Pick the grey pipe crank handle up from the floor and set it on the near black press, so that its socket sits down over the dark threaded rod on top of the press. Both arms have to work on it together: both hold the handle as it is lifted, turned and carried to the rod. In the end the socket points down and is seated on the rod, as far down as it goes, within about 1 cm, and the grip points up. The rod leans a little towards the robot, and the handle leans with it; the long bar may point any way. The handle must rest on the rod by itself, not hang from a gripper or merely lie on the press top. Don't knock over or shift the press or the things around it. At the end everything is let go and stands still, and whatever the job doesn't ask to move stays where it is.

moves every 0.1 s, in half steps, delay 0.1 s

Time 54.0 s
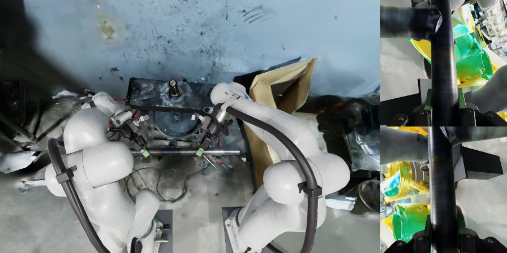C561 R514734344452554431509581558033e578642290 L458739345566538435491418444033e436646297

R511370577483506508490 L515366561475488495490
R511352591477510511490 L516348570471484494490
R503382580485510508490 L507380562477488495490
R500382589485512508490 L504380570477488493490
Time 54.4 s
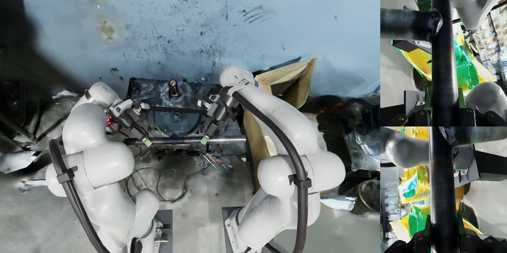C561 R518718351447545428507587549033e575643294 L462723351570530436493413451033e436646297

R499378593483514508490 L501376579473486492490
R499364607479518511490 L501362595470482490490
R497358622479520511490 L499354607468480490490
R491394596487512508490 L492390586477486491490
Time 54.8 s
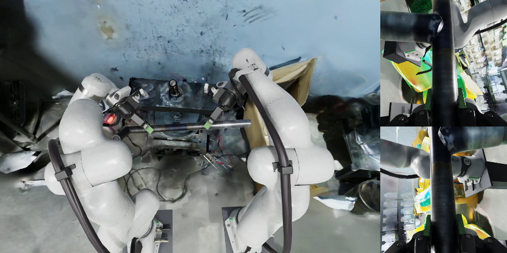C561 R521703362438535430506592540033e570645300 L465707359576522439495408460033e434647299

R487434564494504503490 L486428561483494494490
R485464536 L481458537489500495490
R487474522 L481470525491500495490
R488476518 L485470522491502495490
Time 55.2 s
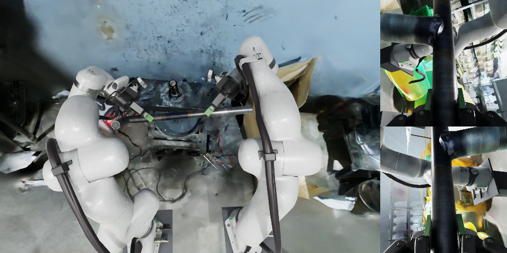C561 R521695370434530431506594535033e566647306 L466700366580518442495406465033e432648301

R490474518 L487468520494502497490
R490474516 L487466520494502497490
R492474515 L487466520494502497490
R492474515 L487466520494502497490
R488450532500500502490 L485442536492498497490
R485428551498504502490 L481418553489496495490
